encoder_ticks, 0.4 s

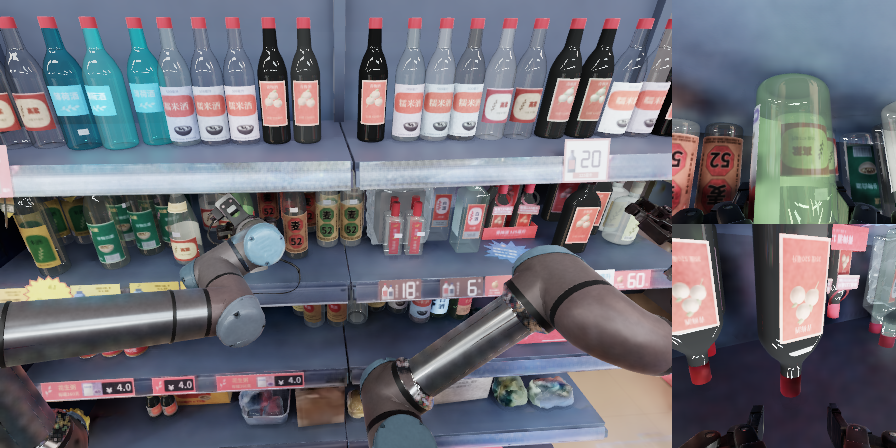R joints -7 -44 62 -161 37 -30, 275 -946 178, 84 38 37, -41 91 0, 54. L joints 19 -93 109 -126 -19 -68, 520 -21 94, 93 20 -30, -21 98 1, 65. Camera -360 -105 538, 87 -17 -46, -19 -98 0
1974,1543,2757,216,2469,1702,54,2266,987,3294,615,1828,1276,65

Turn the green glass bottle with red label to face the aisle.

1974,1543,2757,216,2469,1702,54,2333,930,3444,6,1537,1855,25
